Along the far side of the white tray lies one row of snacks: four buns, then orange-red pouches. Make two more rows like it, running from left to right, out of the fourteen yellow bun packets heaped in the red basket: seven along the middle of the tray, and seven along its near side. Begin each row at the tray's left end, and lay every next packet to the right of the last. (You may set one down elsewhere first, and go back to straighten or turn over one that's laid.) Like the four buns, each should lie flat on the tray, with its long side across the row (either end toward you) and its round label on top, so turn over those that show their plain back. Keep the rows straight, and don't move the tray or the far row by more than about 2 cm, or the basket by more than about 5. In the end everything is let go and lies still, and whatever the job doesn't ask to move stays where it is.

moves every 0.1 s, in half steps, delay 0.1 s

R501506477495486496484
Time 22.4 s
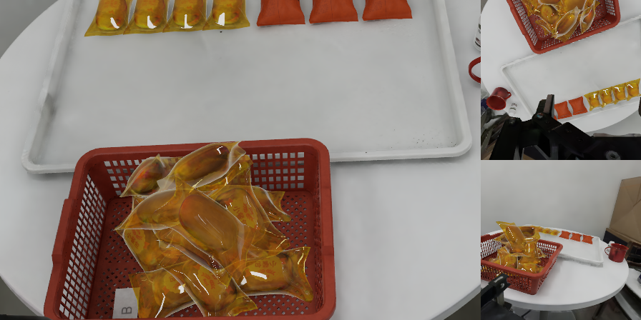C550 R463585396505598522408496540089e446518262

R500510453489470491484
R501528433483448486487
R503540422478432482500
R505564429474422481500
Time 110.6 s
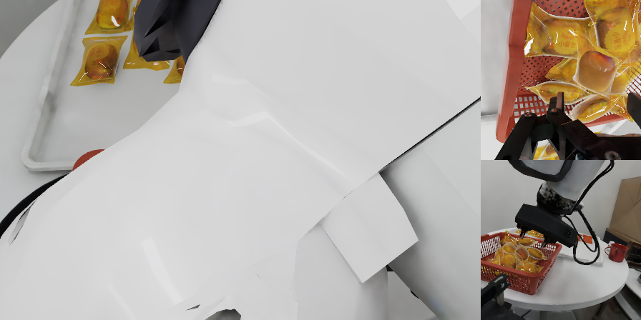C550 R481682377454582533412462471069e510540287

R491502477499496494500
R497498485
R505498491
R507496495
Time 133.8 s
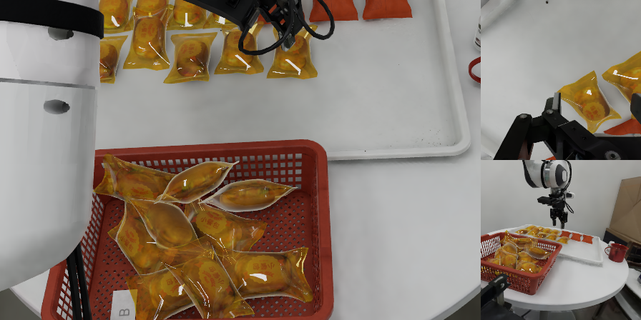C550 R486685455507599509427499568076e465557352

R456462310486604507500
R454468311488604505500
R454472311487604503500
R454474314489604501500
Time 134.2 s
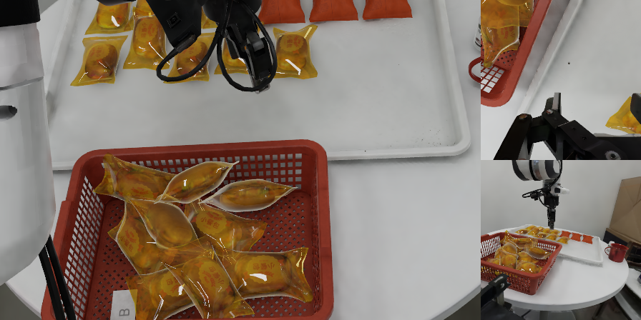C550 R480683434506600499466503594076e459545345

R455476317488604498500
R453476318490604497500
R454476321490604497500
R451476321489604494500
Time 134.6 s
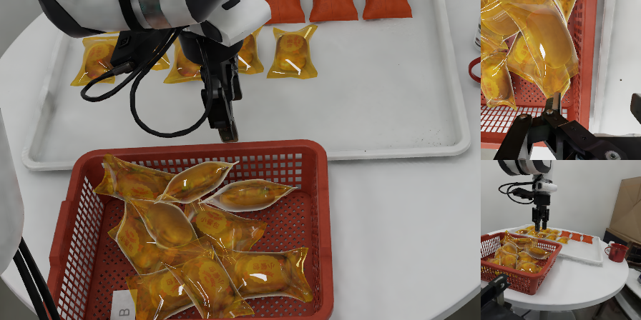C550 R475683413506599490512509599076e453536338

R451474324491604492500
R450478326491602490500
R450484326491602490500
R456502346492586491500
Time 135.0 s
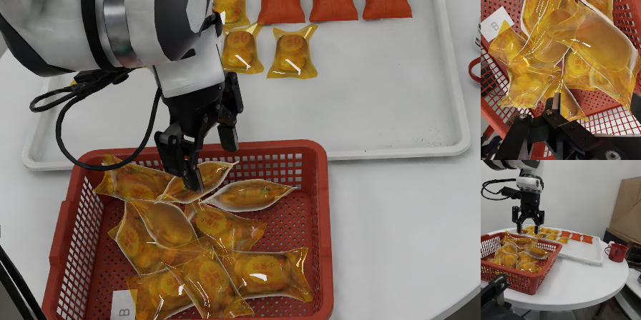C550 R469683393506598482556512582076e450530330

R465518370494570495500
R478514411498546496500
R488506443501530498500
R494496466504520498500
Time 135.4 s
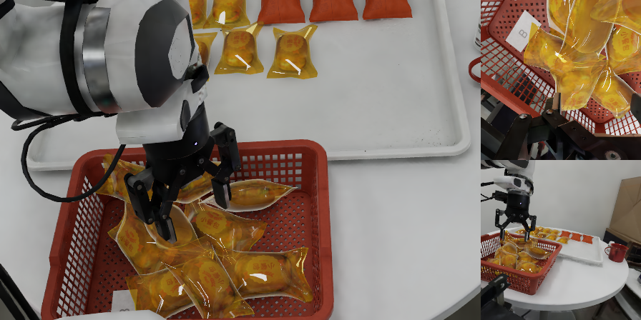C550 R464686377504597475577513563076e448528326

R495492478504516501500
R495490481504514501500
R494490479504514501500
R494490482504512501500
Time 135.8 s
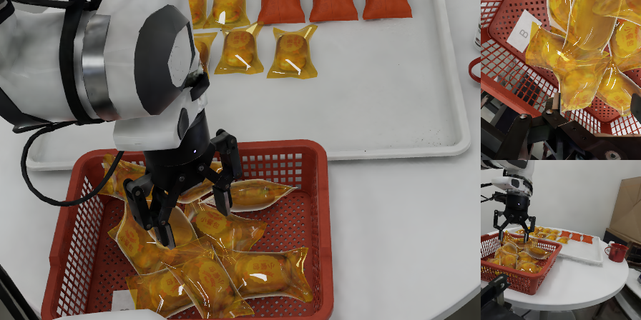C550 R464686376503597475579513560076e448528326

R494490485504508501500
R495492491
R497494497
hold
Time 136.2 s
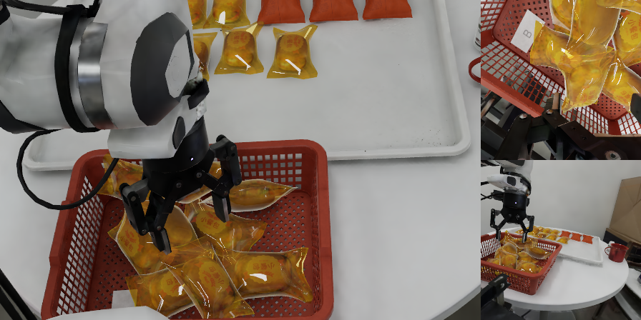C550 R464685373502597477582512556076e448526324

hold
R502504504
R503504503
R503504503
R503504503
R503504503
R503504503
R503504503
R503504503
R503504503
R503504503
R502504504
R502502504
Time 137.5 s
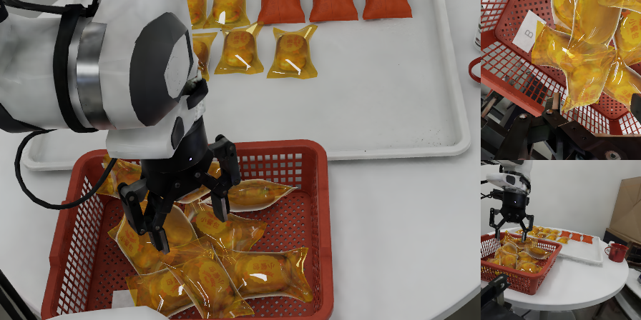C550 R463685373501597477582512556076e449526323

hold
hold
hold
hold
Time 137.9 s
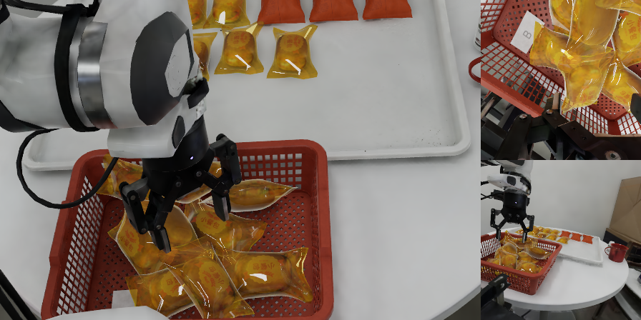C550 R464685374502597477582512556076e448526324

hold
R501524493497500500500
R504550485496500499500
R505572481
R504586480
R504586483
R504580485
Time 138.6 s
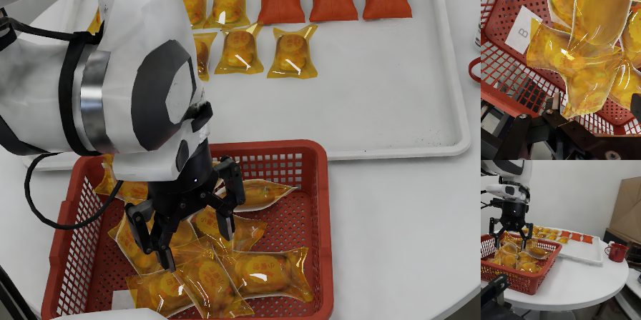C550 R464693371503597476583511555076e447530330

R502560491
R501542496
R500520500499498502460
R497506503500498503460
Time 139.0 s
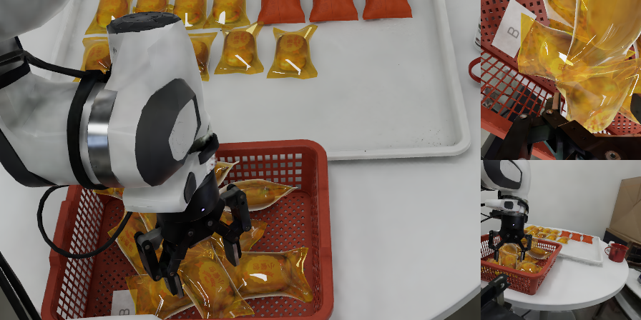C550 R465702368504597475583511555074e446536337

R496498502500498503460
R494496501500498503460
R494496498500498503460
R495494496500498503460
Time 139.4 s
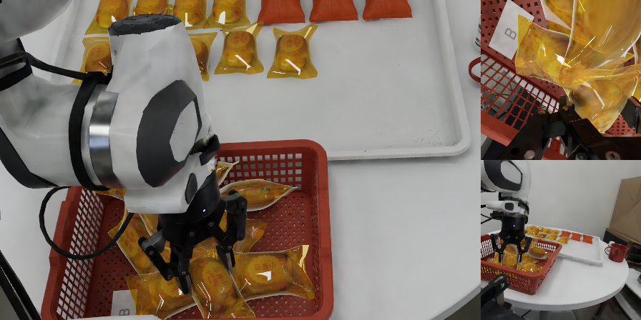C550 R465703369504597475583511555051e446537338

R494492495500498503460
R494492495500498503460
R495490493
R495490493
R494488492
R494488492
R493474489
R493462484
R493442489
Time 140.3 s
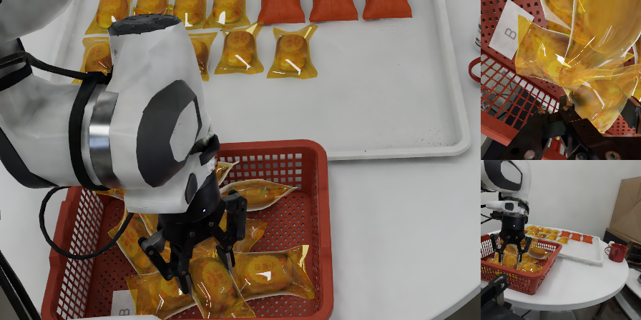C550 R465703369504597475583511555051e446537338

R494424492
R491410495
R490402497
R491422490
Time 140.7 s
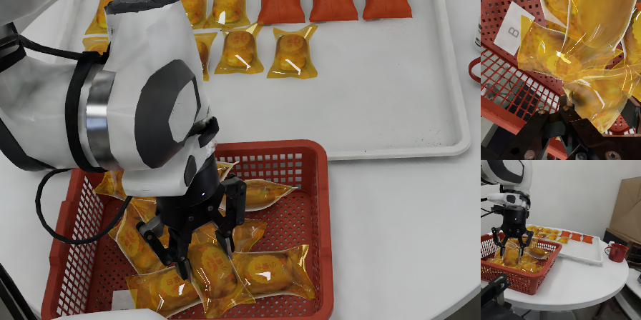C550 R466696371504597476582511556051e446533333

R488444483
R491466477
R493478474
R495484475
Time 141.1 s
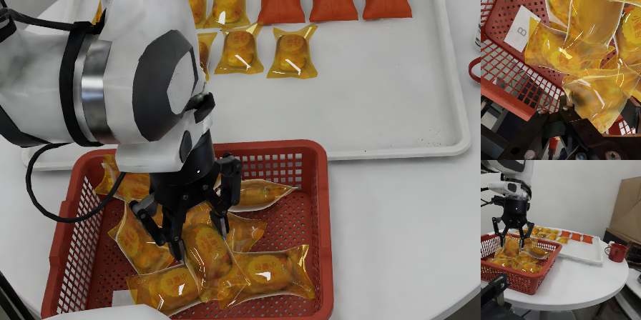C550 R465690372503597476582512556051e447529327

R495484478
R493484484
R495486491
R497490495
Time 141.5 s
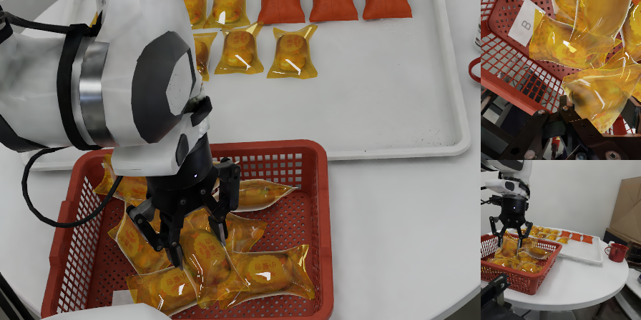C550 R465689370503597475582512556051e447528326

R498494499
R502500501
hold
R503504503
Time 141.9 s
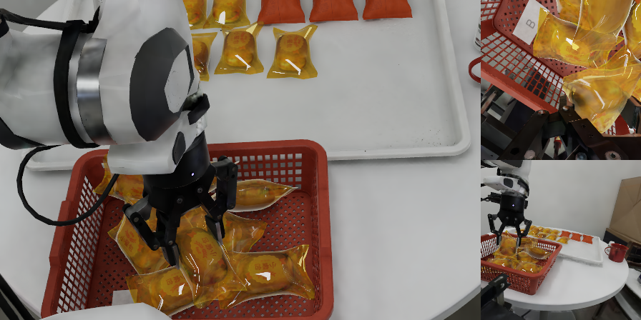C550 R464687369503597475582512556051e448526324

R503504503
R503504503
R502504501
R502504501
R502504501
R502504501
R502504501
R502504501
R502504501
R502504504
R502502504
R501502506
R501502506
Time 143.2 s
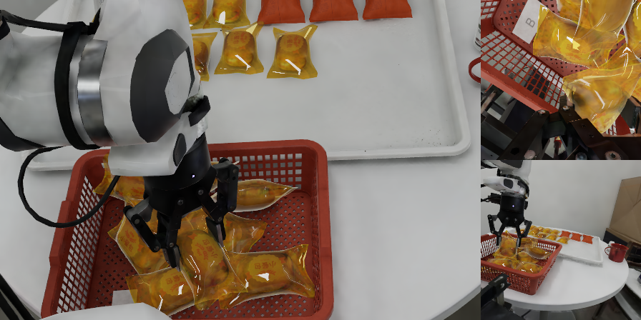C550 R464688369503597475582512556051e448527324

R501500506
hold
hold
hold
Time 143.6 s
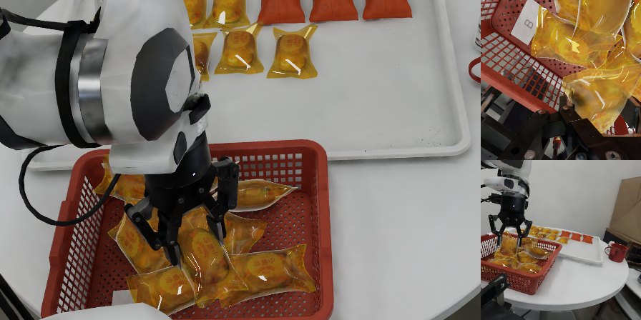C550 R464688369503597475582512556051e448527325

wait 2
R509484518503488505490
R518466538505476509490
R536450572512452517490
R550438596515436523490
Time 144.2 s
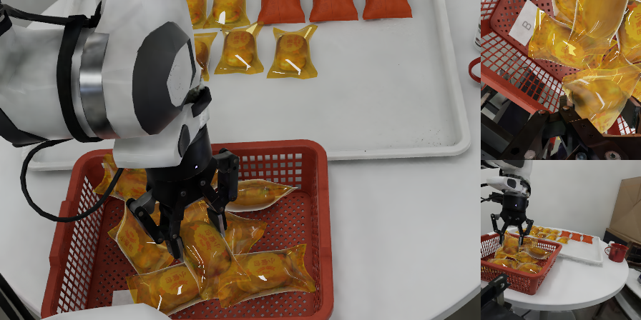C550 R466686373503597477578512562051e448527325

R560438612518424525490
R564442621521416525490
R561454624522414524490
R557464625522412524490
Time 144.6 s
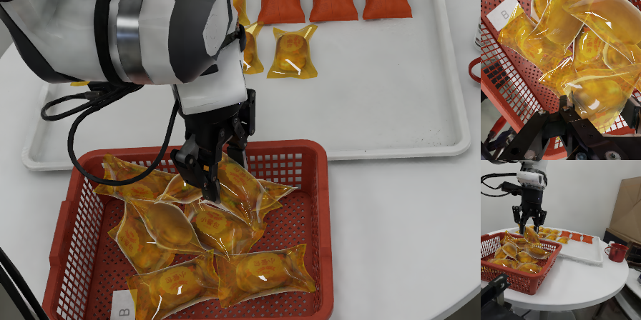C550 R475679390501599487549511587051e453527325

R554478628522412521490
R555492631522412518490
R556504635523412516490
R557510638524412515490
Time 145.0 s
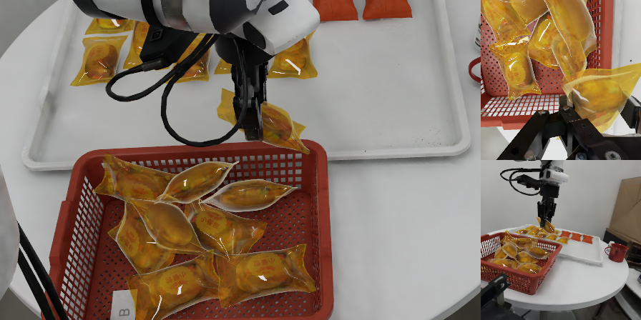C550 R485673409496600499506501600051e460529328

R558516639527412512490
R559518642528412510490
R559524642529412506490
R557530644530412504490
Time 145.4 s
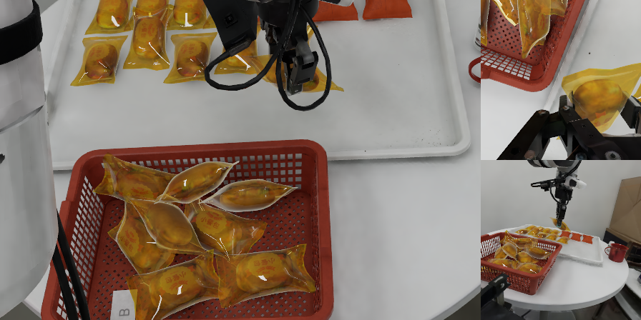C550 R494674427491599509462489592051e468537335

R557540641533414501490
R557548641536414501490
R555560634535416498490
R555570631538420495490
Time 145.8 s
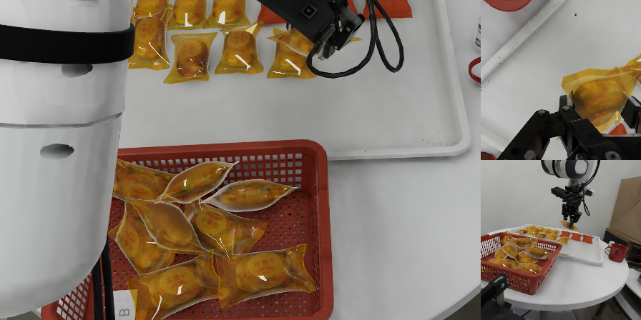C550 R503678445486597518427478564051e479549342

R553582627538422492490
R554590626540424489490
R551600620540430486490
R549606616538436485490
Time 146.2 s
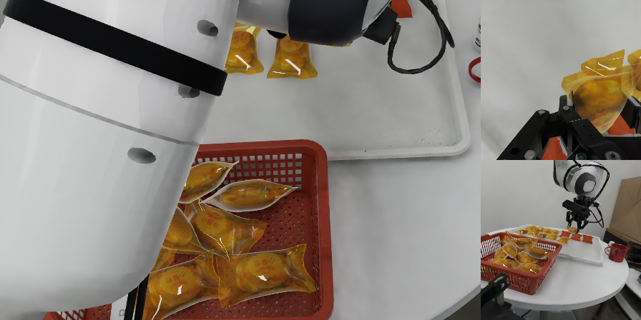C550 R509688460480594527408473527051e489566348

R535602592529458490490
R521596569521476494490
R510572550513488497490
R505550538510494498490
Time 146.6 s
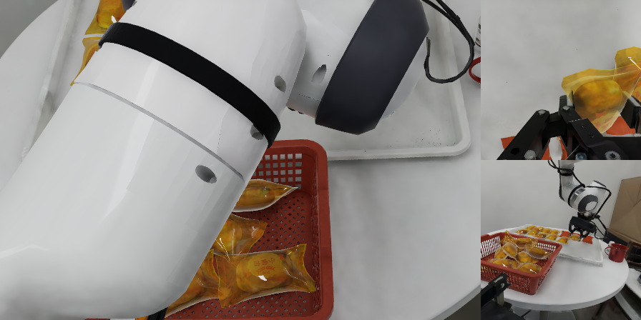C550 R513703470477592533403475504051e493586352

R503528531507496498490
R502516525505496497490
R502506520504496498517
R500502516504496498517
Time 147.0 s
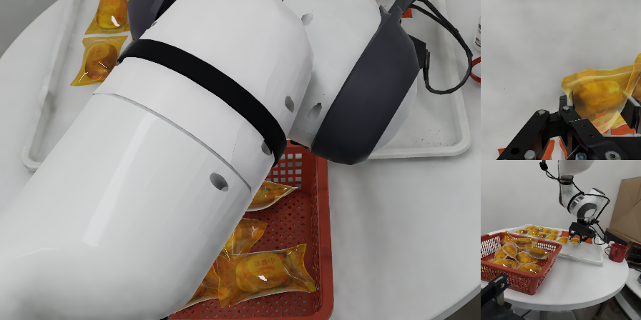C550 R514709473478591535403475503051e493594353

R499500510503496500517
R498500509501496498512
R498500506
R498500506
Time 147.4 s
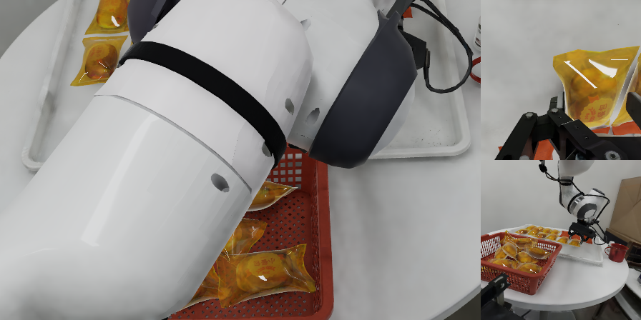C550 R514709474478591535403475503068e493595353

R496502505
R497502503
hold
hold
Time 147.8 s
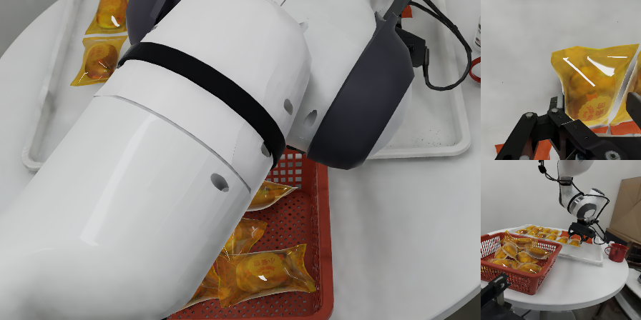C550 R514709474478591535403476501068e492596353

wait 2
R499488489
R498478477
R495450465500494497500
R496420452501488496500
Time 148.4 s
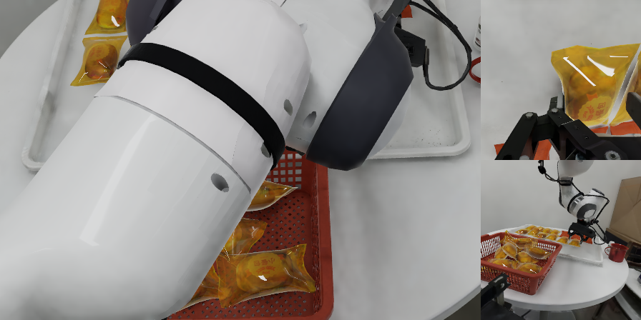C550 R514709474478591535403476501068e492595353

R487396419499472489500
R476382389498458483500
R464390356498446477500
R453402334498438475500
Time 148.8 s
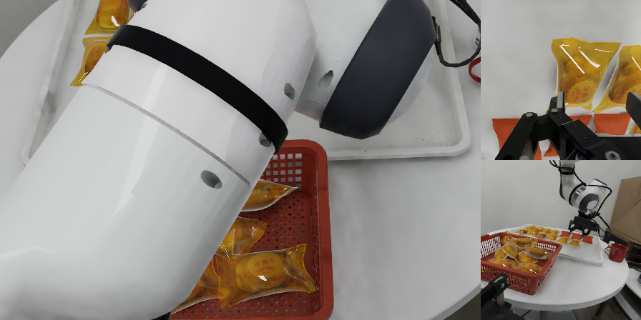C550 R514698469478592534403481486068e495582350

R444420308497428472500
R438434290496420471500
R437450279496418471500
R437460276496418473500
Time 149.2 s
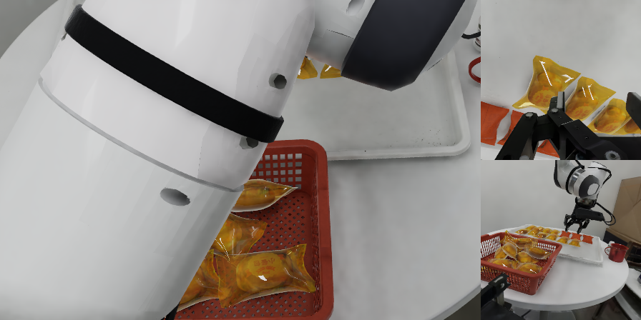C550 R508688450479594525413493452068e498562340

R439470285498420475500
R441476295498424477500e466382409
R443482296499422479500
R443484294498418480500
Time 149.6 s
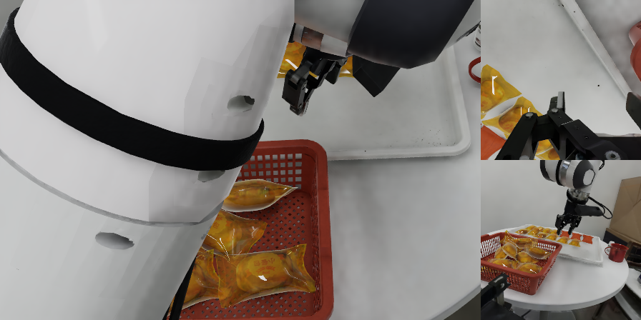C550 R500686424480597514439499421068e497547329

R443488294497416482500
R444492295498418483500
R448500309499422486500
R451508321500428487500
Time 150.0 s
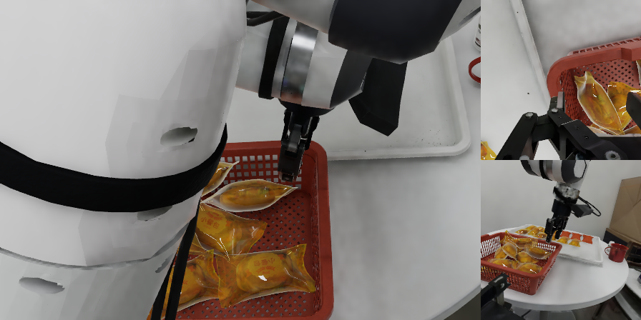C550 R493687399483598504478500402068e495538320

R458524353501442490500
R462538383501454493500
R476528423502472494500
R484514453504486495500
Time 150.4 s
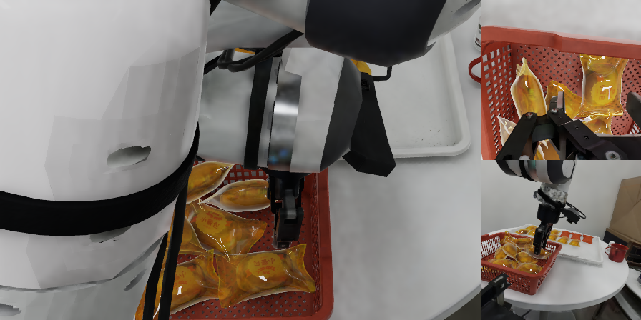C550 R487693380486599497508498400068e493535316

R488502477504494498500
R490496487
R492494488
R492494488
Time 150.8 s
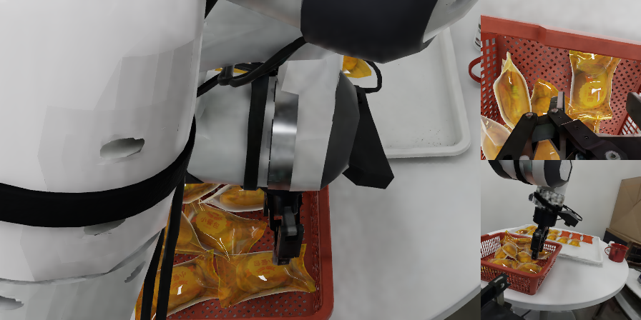C550 R487694377486599496512498401068e493535317

R492494488
R495494488
R499492492
R502492494
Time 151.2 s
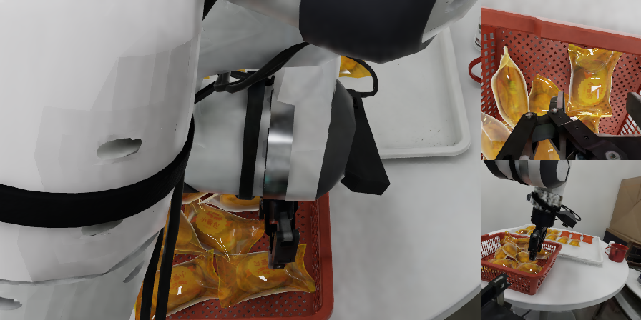C550 R485694376486599498512500401068e493535317

R504494498
R503496500
hold
hold
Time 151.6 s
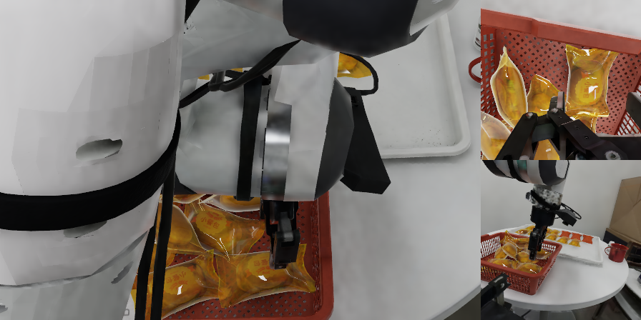C550 R486693375487599498513500401068e492534316

hold
hold
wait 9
R495530503
R493556505
